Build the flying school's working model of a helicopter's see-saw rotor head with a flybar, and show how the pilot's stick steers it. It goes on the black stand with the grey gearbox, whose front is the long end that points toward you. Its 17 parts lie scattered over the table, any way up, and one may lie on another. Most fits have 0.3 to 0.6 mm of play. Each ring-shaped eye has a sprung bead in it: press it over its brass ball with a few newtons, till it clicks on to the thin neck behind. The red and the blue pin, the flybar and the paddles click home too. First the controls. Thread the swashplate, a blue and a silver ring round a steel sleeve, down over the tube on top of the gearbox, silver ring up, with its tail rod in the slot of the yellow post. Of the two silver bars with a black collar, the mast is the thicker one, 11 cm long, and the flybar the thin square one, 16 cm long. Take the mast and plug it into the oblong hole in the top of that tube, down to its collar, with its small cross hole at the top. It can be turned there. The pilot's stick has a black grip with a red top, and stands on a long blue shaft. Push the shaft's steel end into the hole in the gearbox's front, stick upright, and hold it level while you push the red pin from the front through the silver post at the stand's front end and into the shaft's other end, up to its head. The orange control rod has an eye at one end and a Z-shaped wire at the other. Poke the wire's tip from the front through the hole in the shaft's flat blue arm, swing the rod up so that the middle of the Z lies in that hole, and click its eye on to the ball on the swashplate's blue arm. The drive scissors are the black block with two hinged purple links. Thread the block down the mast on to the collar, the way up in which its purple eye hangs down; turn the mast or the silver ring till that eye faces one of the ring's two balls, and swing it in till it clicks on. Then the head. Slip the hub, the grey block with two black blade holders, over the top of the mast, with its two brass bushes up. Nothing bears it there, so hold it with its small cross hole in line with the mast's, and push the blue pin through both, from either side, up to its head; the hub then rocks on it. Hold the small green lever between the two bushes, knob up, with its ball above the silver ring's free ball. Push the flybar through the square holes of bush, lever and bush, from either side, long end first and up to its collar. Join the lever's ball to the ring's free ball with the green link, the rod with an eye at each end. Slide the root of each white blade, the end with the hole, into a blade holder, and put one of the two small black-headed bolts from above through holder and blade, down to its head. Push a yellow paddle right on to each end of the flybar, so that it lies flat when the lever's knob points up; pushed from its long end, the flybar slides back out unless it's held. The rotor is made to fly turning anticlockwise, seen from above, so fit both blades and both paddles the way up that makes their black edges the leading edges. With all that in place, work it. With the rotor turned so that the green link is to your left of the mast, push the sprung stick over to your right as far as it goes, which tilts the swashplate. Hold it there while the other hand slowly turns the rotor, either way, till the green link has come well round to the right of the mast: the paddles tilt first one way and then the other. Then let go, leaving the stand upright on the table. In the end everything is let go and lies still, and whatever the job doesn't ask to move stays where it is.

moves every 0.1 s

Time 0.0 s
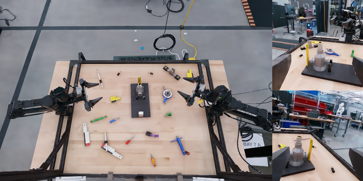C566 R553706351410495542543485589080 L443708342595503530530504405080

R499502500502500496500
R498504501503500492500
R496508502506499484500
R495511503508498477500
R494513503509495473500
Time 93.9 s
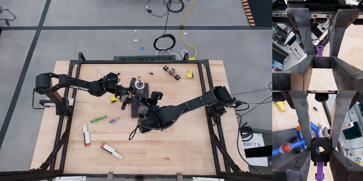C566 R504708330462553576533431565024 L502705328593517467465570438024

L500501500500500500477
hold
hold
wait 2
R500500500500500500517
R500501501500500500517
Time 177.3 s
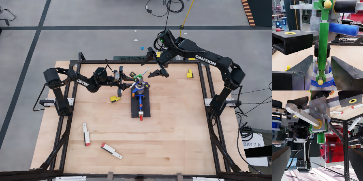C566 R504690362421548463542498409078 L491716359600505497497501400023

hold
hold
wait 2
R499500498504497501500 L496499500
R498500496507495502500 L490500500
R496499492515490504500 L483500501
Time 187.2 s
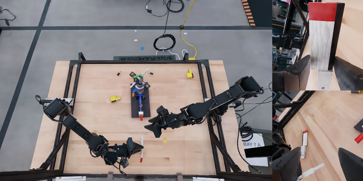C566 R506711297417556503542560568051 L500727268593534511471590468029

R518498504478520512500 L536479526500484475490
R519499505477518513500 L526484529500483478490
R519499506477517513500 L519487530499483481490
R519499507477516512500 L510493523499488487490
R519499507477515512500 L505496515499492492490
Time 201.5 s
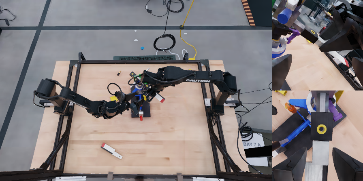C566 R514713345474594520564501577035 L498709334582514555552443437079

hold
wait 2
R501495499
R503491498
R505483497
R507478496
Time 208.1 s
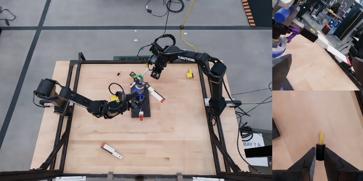C566 R523742392472596508537503593011 L499709334581518555555445437079

R512478475492521512490 L511501498500500515500
R516478471490523513490 L508501499501500519500
R516480470489522513490 L505500499501500519500
R514484474489520512490 L503497501500499519500
R510487478490518511490 L502494502500498519500
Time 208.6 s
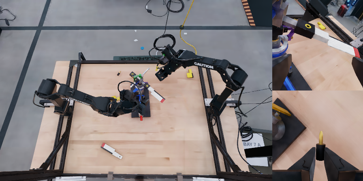C566 R530731378455589507567528568011 L503709334571543556570467437079

R504488484489518511490 L504492504500498518500
R498487487487518512490 L507491505500498517500
R494485488484520513490 L506488507500498518500
R492484489482521514490 L504486507499498518500
R492483488480521514490 L499486508499498518500
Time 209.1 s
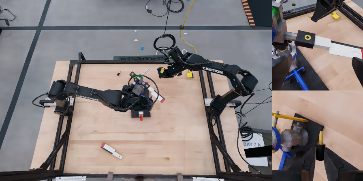C566 R528724372440580504576556532011 L505703337552563558579491440079

R492483487479520514490 L495487508499498517500
R493481487478519514490 L494491506499498512500
R494482487477517513490 L495493504499499507500
R495481486476516512490 L498498502500500503500
R496481486475515512490
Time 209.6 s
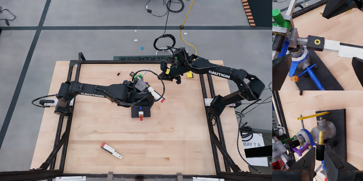C566 R525715365424565498564574482011 L503700339540571558581502441079

R497481485474514511490
R497481484473513511490
R499480484472512510490
R500481483472510510490
R500482485474508508490
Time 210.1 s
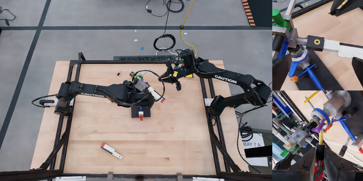C566 R524706357413548490543564436011 L503700339540571558581502441079

R500485486476506507490
R494488489478505505490
R488492492480504504490
R479495494478503504490
R472497495475502504490
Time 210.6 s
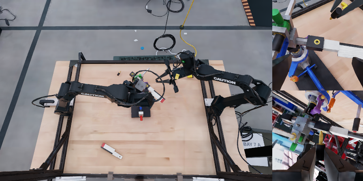C566 R518701352408535481532537413011 L503700339540571558581502441079

R470497493473501504490
R471497491473501503490
R479498493481500502490
R487499495488500502490
R495500499495500501490
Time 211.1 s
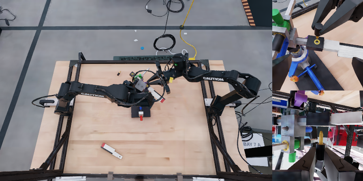C566 R507700349407524473530507405011 L503700339540571558581502441079

R498500499
hold
hold
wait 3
R500499499500500501490
R500499499501501502490
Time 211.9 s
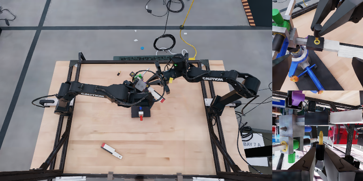C566 R507700349407523472530507405011 L503700339540571558581502441079

hold
R500501500
R500504499
R500506500
R500507500
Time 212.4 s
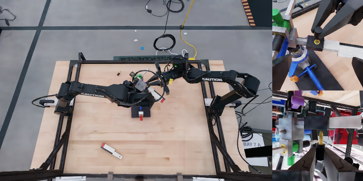C566 R507702349406523473529507405011 L503700339540571558581502441079

R499507500
R499507500
R500506500
R500506500
R499505500
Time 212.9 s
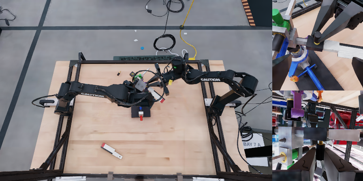C566 R507705349407523473530507405011 L503700339540571558581502441079

R500505500
R500504500
R500504500
R500502500
hold
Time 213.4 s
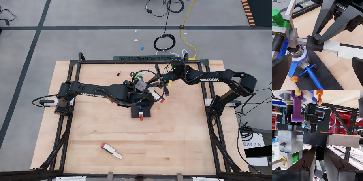C566 R507706349407523473530507405011 L503700339540571558581502441079

hold
hold
hold
hold
hold
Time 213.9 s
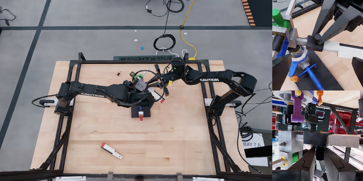C566 R507706349406522473530508405011 L503700339540571558581502441079

R499501500500500500517
R500500500500500500517
R500500500499500500514
hold
hold
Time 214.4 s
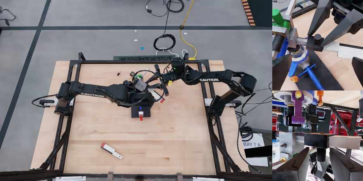C566 R507706349406522473529507405027 L503700339540571558581502441079

hold
hold
R505499501 L495500495499502501492
R510498503 L489503490499503503492
R516496504 L477507480499507504486
R521495505501500500500 L467512473498511505491
